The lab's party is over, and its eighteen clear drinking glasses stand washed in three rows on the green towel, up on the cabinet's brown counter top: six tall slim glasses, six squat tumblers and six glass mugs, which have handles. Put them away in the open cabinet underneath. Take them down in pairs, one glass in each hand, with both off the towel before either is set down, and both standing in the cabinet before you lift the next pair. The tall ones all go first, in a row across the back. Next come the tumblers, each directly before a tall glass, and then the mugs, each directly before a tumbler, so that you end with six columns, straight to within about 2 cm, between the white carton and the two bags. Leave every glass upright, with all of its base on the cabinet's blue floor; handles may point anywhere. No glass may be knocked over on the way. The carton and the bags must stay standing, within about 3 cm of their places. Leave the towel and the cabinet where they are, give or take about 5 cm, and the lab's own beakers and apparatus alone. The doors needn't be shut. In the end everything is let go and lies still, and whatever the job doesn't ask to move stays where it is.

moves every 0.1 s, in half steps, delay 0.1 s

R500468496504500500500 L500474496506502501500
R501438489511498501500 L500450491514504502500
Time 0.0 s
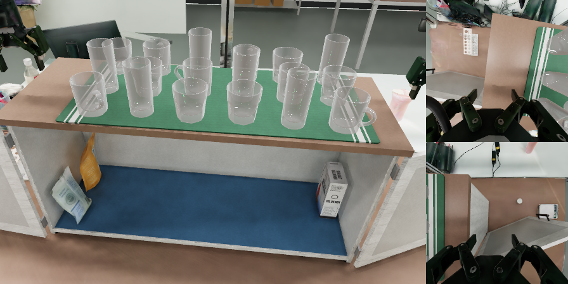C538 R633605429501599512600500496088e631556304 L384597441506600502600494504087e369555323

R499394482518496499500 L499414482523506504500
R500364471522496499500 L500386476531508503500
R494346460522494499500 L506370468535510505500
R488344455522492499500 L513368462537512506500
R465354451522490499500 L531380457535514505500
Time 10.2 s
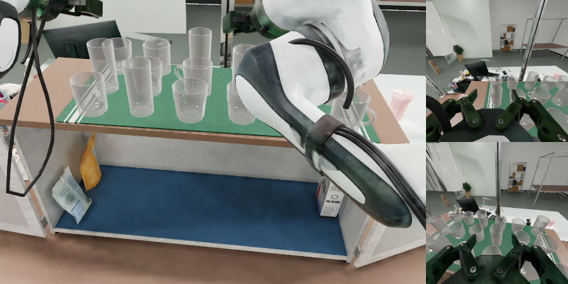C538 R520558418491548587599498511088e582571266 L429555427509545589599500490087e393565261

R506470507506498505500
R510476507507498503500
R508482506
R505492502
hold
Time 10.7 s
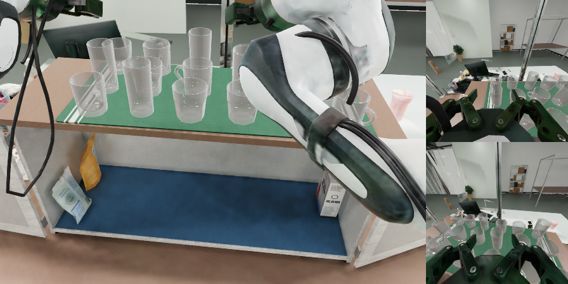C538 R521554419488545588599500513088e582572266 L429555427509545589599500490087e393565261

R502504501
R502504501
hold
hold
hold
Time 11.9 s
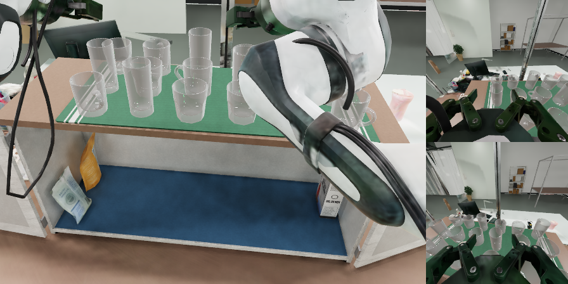C538 R522556420489544589599500512088e581573266 L429557427509546589599500490087e393565261

R488570550 L507568558
R485566552 L506564564
R482564553 L507560567
R481552546 L507550561
R480548544 L506548560
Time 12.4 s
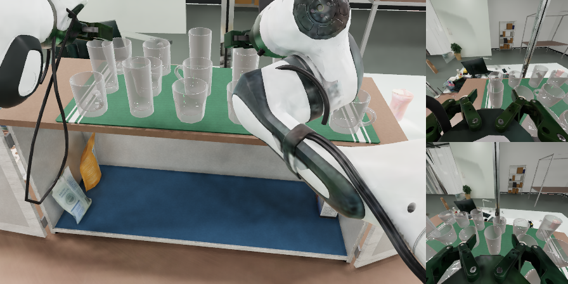C538 R522571432490544589599499511088e577575272 L430572437510546588599501488087e394562269

R478540538 L506540555
R476534533 L505534551503496497500
R475520521 L507522538503496497500
R475512517 L507518534503496497500
R472508514498496504500 L507514532
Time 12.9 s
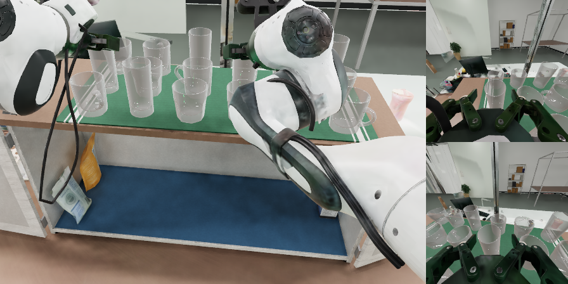C538 R522580439491545589599499510088e574576277 L430580444510547588599501488087e396560276

R471506511498494504500 L506512531
R470502513498494504500 L506510531
R469498510498494504500 L505508528
R469496510498494504500 L507506527
R469496510499494502500 L507506527
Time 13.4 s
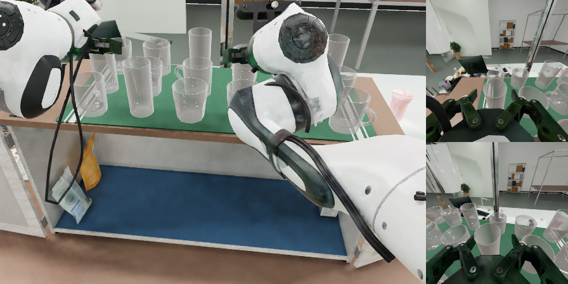C538 R522584442491545589599499510088e574577279 L431583447510546588599500489087e397559279

R469498510501494503500 L507506527
R469494506500494504500 L506502525
R471490502500494504500 L507498523
R472486498 L507494519
R471484496 L507492519
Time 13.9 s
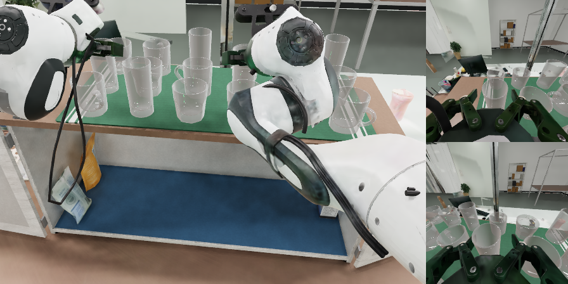C538 R522586444491545589599499510088e573577281 L431585449510546588599500489087e398559280

R471484496 L508492517
R471484496 L508492517
R475486497 L506494516
R481490498 L506496511
R490494498 L504496506
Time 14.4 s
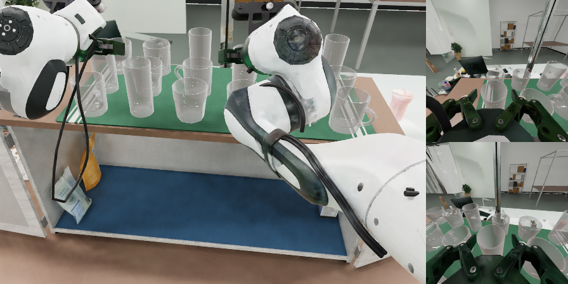C538 R519584444490544589599499512088e573577282 L431584450509545589599500490087e398559282

R496498498
hold
R502502496
R502504496
R502504496
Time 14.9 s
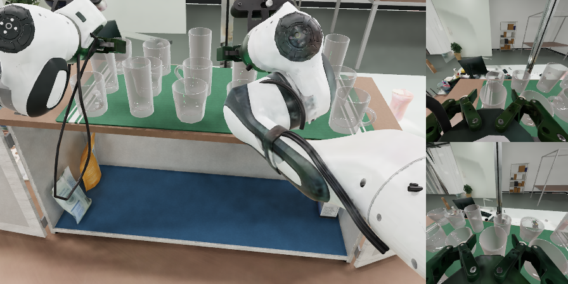C538 R518583444488544589599501513088e574577282 L432584451509545589599500490087e398559283

R500504496
R502504496
R502504496
R502502496
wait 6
R504500500
R504500500
R504500500501502498460 L497502497500498500460
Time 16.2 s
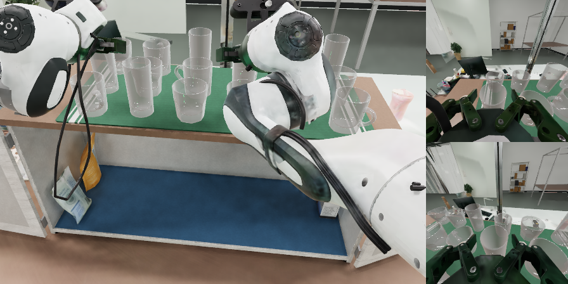C538 R518584444488545588599501513088e574576282 L432584451509545589599500490087e398559283

R504500500501502498460 L496502498500498500460
R504500500501502498460 L496502498500498500460
R504500502501502498460 L496502498500500500460
R502500501501502498460 L496502498500500500460
R502500501501502498460 L496502498500500500460
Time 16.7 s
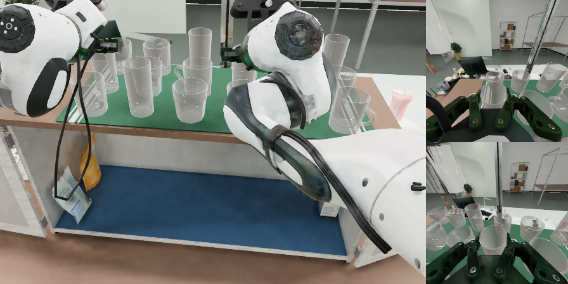C538 R518583443488545588599501513061e574576282 L432584451510545589599499490061e398559283

R502500501500502500460 L496502498500500500460
L496502498
L496502498
L496502498
L496502498
R501476503 L496476498
R501450503 L496452498
R499410502 L499408497
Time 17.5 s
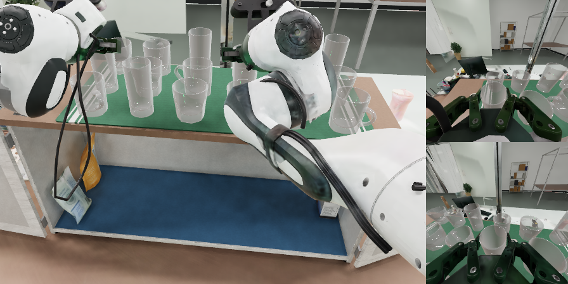C538 R519583443489546588599500512061e574576282 L431584451509545589599499490061e397559282

R494372504 L503370497
R488344497 L509338484501500503490
R484332491 L512326473
R480346458 L515344439500500504490
R476362427502496505490 L517368411500500504490
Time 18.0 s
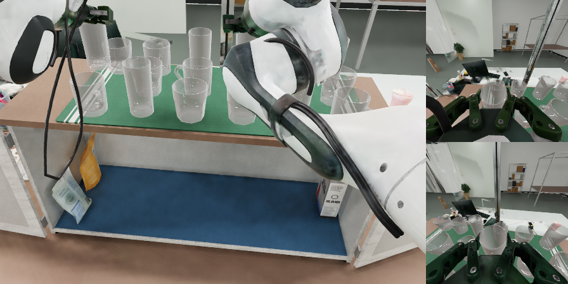C538 R519563441492546588599498510061e576575284 L430563447507545589600498493061e396559278

R473406411502496505490 L516412397498500504490
R471444401500496504490 L516448393499498502490
R472476403 L514472397
R482492433 L512490426
R491504439 L509500427499498497490
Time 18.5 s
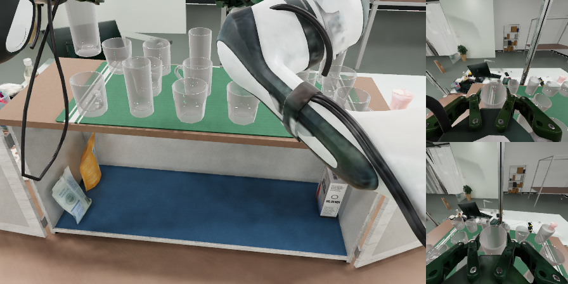C538 R514548423490546588599499511061e579572277 L432549429504545589600501495061e396564265

R493510438 L508506425499496497490
R492512426 L511508413
R493510439 L511504428
R492516435 L513512423500498496490
R492522435 L514520421498496495490
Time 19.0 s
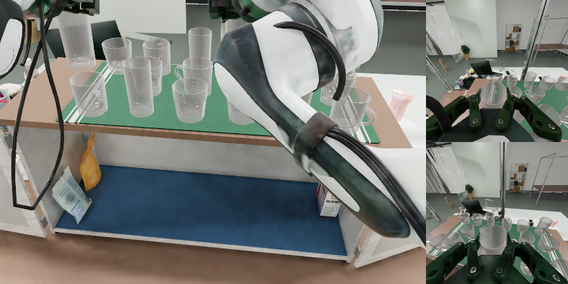C538 R511550409489547587599500512061e581573266 L433551415501545589600501498061e396571253

R491528428 L515526414
R493524442 L514520432
R493534444 L515530434499498497490
R494544445 L516544437499498497490
R492556441 L520558432498496499490
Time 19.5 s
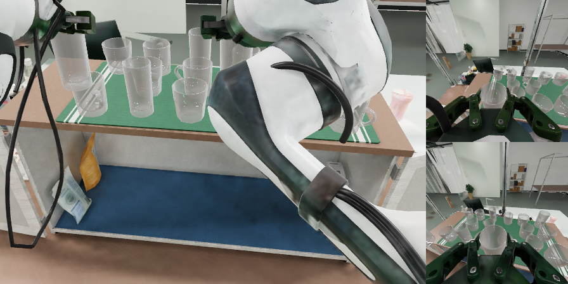C538 R508553397489547588599500512061e582576256 L433555402498545589600500502061e396579244

R494546455 L522548446
R494556460 L525558454
R494566469 L526568463500498500490
R492580470505500502490 L527584466500498500490
R492564479505500502490 L525568474
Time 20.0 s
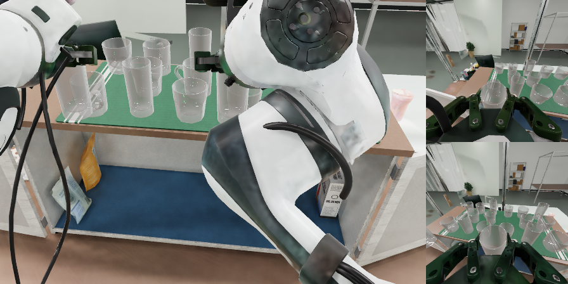C538 R507564386491548587599499510061e583581245 L434567392495545589600500506061e394589235

R489570486505498502490 L524568480501498498490
R485580493505496502490 L526572487
R483594499505496504490 L527582493503500499490
R486578502505496504490 L528566497
R487580505505496504490 L528568497503502499490
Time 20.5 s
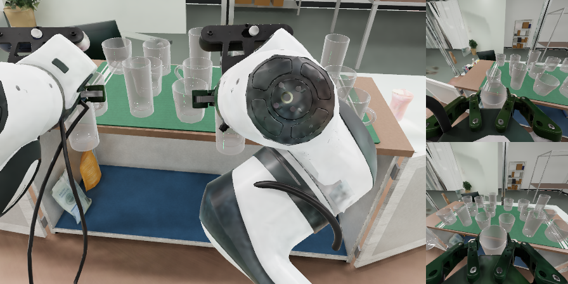C538 R507578382493548588600498509061e583586238 L435582389491546588599500510061e394597230

R488584508506496505490 L529570498503502499490
R486594507505494504490 L531580499503502499490
R488578508505496502490 L530564501
R490580507505496502490 L529566500504502500490
R489582506505496504490 L529570498504502500490
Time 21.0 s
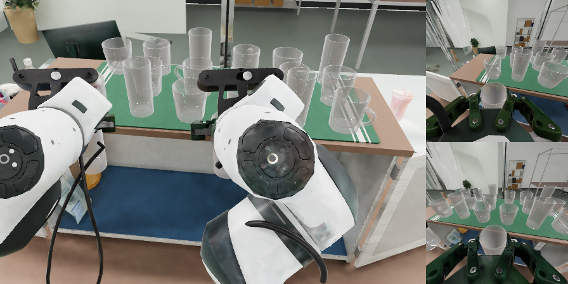C538 R506592382493548588600498509061e582590235 L437597389489547588599500513061e395601228

R489594506505496504490 L532580497503500499490
R489576506505496504490 L529564498
R490578507507496503490 L529566498
R490580507507496503490 L529570498504502500490
R490592507507496503490 L531582499
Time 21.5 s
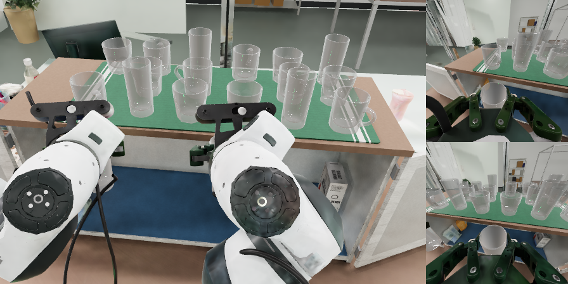C538 R505605383493548588600498509061e581593233 L438610389486547587599500515061e396605227

R491574505505496502490 L529566498
R493576506507496503490 L528568497502502501490
R492578507506496505490 L530570496
R491590509506496505490 L532582497503502499490
R493572510505498502490 L532566497
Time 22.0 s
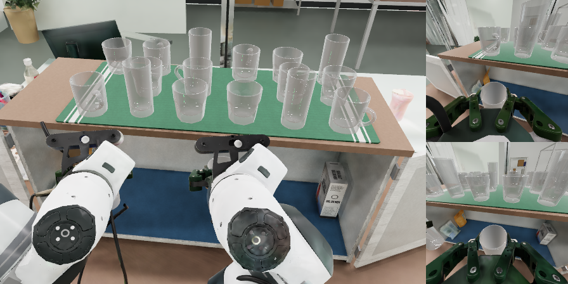C538 R504622382492548587599499510061e579597232 L439626389484546587598500518061e397608227

R494574513507498503490 L530572501502502501490
R491576516507498503490 L530576501
R491588516507498503490 L531586503500502500490
R493570516507498503490 L531570505
R494572519507498503490 L530576511500502500490
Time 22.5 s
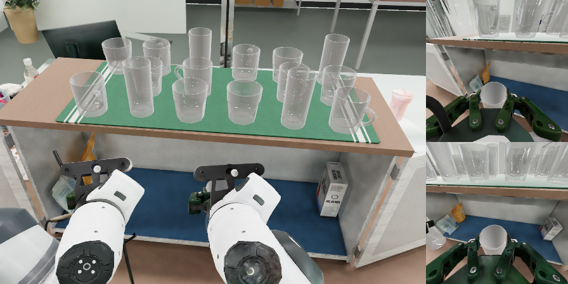C538 R504636382491549587599499510061e577601232 L441639388482545587598500520061e398611226

R494574522509498504490 L530580516499502497490
R492578523507498503490 L531586519
R493570521507498503490 L530580516496502498490
R495558526507498503490 L529572518
R495546526507498503490 L534562518495504498490
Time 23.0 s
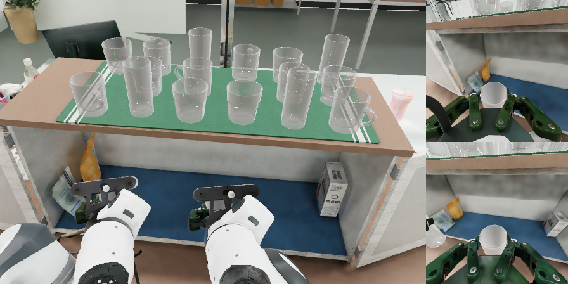C538 R503651384492548587599498510061e573605233 L440652391479543588597501523061e404615228

R493538525507496503490 L536556517493504497490
R492532523506496505490 L540552514493504497490
R489526519506496505490 L541548512491506496490
R490524517506496505490 L540546509492506494490
R488522517506496505490 L539544507492506494490e528490520
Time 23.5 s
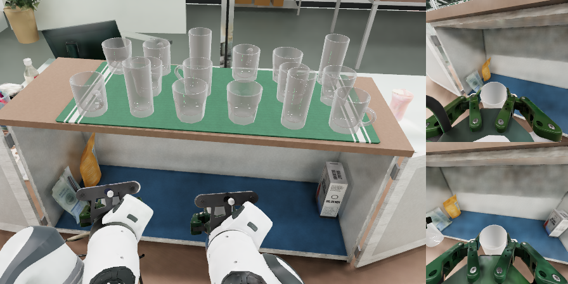C538 R504657387492548588599498510061e570608235 L440658394477541588597501524061e409616230

R486522516506496505490 L540544505491506496490
R486522516506496505490 L540544505491506496490
R487518514505498504490 L540538505491506496490
R486512511505498504490 L539534502491506496490
R484506510506496505490 L538530500491506496490
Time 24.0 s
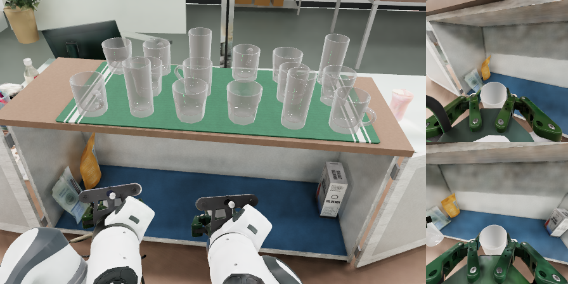C538 R505661388493548588599498510061e569609237 L440661396477542588597501525061e412617232

R483506508506496505490 L538528498492506494490
R483506508505496504490 L539526496492508494490
R485506509505496504490 L539526496491508496490
R490502508 L532524497492506498490
R495498506 L521516498494504499490
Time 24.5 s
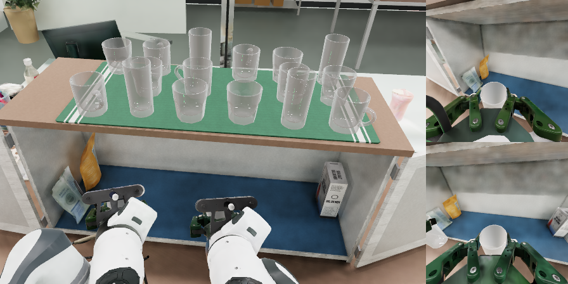C538 R503662389490546588599500511061e568611237 L442663395479543588597499523061e413616233

L511508501
R499496497
R500498496
R500498496
R502498496 L498496499
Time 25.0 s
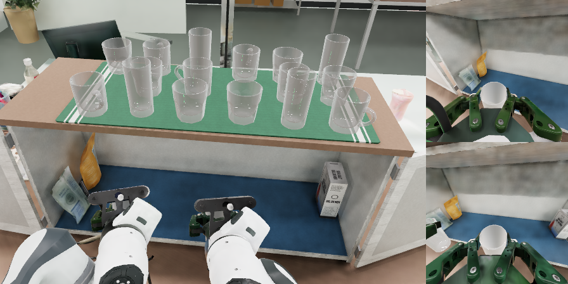C538 R503662390490544589599500512061e567612238 L445665396481546587598500522061e414615234

R502498496 L498496499
R502498496 L498496499
R502500496 L498496499
R502500496 L498496499
R502500496 L498496499
R502500496 L498496499
R500508513 L496506518
R501516531 L492514536
R500526557 L489526563
R498538581498502499490 L483534585
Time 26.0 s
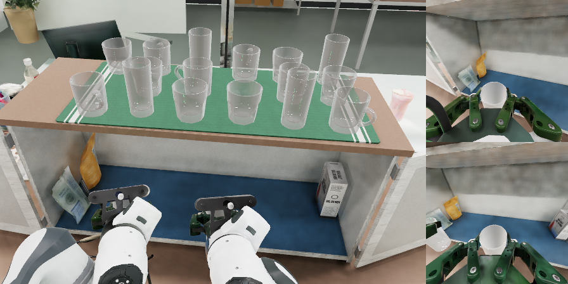C538 R503662392490544589599500511061e566612239 L444665398481545588598499521061e416615236

R494540581 L489536583
R491540586 L491538586
R489538587 L496536586493500497490
R490538590 L498536587493500497490
R491538593 L496534591493500497490
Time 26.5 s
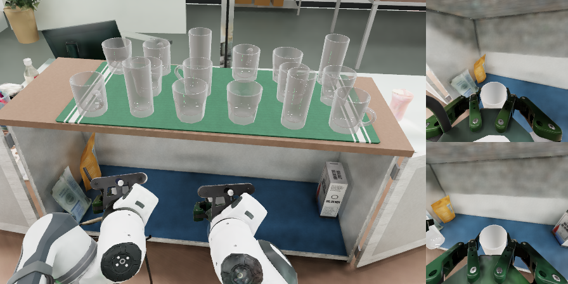C538 R505667406492544590600498510061e559613251 L440669413480542588598501522061e430613250

R494534594 L495532592494500495490
R494532594495498502490 L496530595495500496490
R492524567495498502490 L502524567495500496490
R491522564494498504490 L502522567495502498490
R492522567495498502490 L503520570495502498490
